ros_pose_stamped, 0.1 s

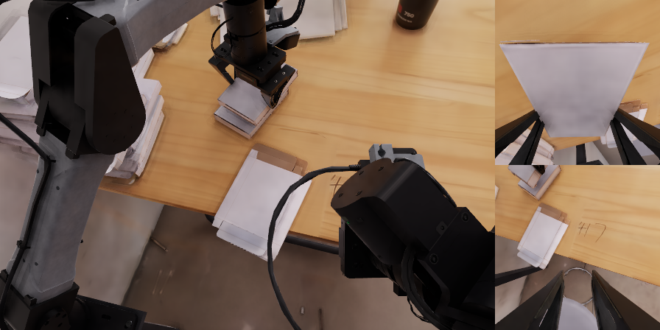R 195 -78 118, 46 24 -85, 25 -96 -13, 40. L 432 121 64, -4 -1 -100, -44 -90 2, 86. Camera 40 -10 558, 43 19 -88, 23 -97 -10
right_pose: {position: {x: 0.1953, y: -0.0778, z: 0.1181}, orientation: {x: -0.957, y: -0.105, z: -0.252, w: 0.097}}
right_gripper: {position: 0.0400}
left_pose: {position: {x: 0.4317, y: 0.1208, z: 0.0637}, orientation: {x: 0.974, y: -0.228, z: -0.018, w: 0.007}}
left_gripper: {position: 0.0863}

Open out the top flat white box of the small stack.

right_pose: {position: {x: 0.1990, y: -0.0726, z: 0.1226}, orientation: {x: -0.968, y: -0.054, z: -0.218, w: 0.115}}
right_gripper: {position: 0.0397}
left_pose: {position: {x: 0.4300, y: 0.1315, z: 0.0395}, orientation: {x: 0.977, y: -0.210, z: -0.039, w: -0.004}}
left_gripper: {position: 0.0833}
